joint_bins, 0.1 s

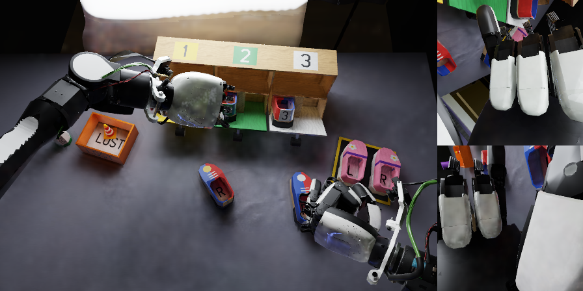R joints -68 -44 35 -15 49 -144, 362 -164 108, 59 -4 -81, -9 -100 -2, 56, tips 38 112 70, 42 32 76, 22 73 5, 37 71 -9, 48 71 -25. L joints 16 -72 95 101 -60 20, 524 95 122, -8 -1 -100, -10 -99 2, 44, tips 44 -107 72, 44 -37 75, 22 -72 11, 34 -72 -3, 47 -70 -18. Camera 173 51 726, 40 1 -92, 2 -100 0

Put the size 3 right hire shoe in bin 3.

127 127 129 125 129 130 170 128 128 128 128 128 128 128 128 128 128 128 128 128 128 128 129 127 130 128 127 129 138 128 128 128 128 128 128 128 128 128 128 128 128 128 128 128
